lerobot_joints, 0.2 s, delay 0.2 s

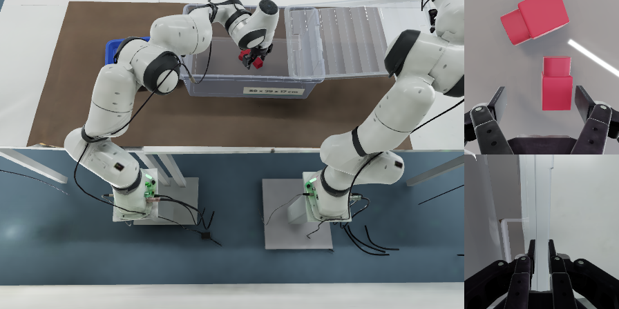R joints -20 17 -16 -87 0 107 -35, 548 -793 239, -1 -9 -100, 0 -100 9, 17. L joints -36 43 -20 -77 23 120 -93, 541 -105 29, 12 3 -99, 57 -82 4, 78. Camera -306 4 1070, 36 -1 -93, 1 -100 1
{"right_j1.pos": -20.4, "right_j2.pos": 16.9, "right_j3.pos": -16.3, "right_j4.pos": -87.0, "right_j5.pos": 0.1, "right_j6.pos": 107.1, "right_j7.pos": -35.1, "right_grip.pos": 20, "left_j1.pos": -36.3, "left_j2.pos": 43.1, "left_j3.pos": -19.6, "left_j4.pos": -76.6, "left_j5.pos": 22.8, "left_j6.pos": 120.3, "left_j7.pos": -92.7, "left_grip.pos": 88}

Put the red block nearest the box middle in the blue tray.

{"right_j1.pos": -20.4, "right_j2.pos": 16.9, "right_j3.pos": -16.3, "right_j4.pos": -87.0, "right_j5.pos": 0.1, "right_j6.pos": 107.1, "right_j7.pos": -35.1, "right_grip.pos": 0, "left_j1.pos": -36.7, "left_j2.pos": 46.2, "left_j3.pos": -19.2, "left_j4.pos": -73.3, "left_j5.pos": 23.3, "left_j6.pos": 121.0, "left_j7.pos": -91.3, "left_grip.pos": 42}
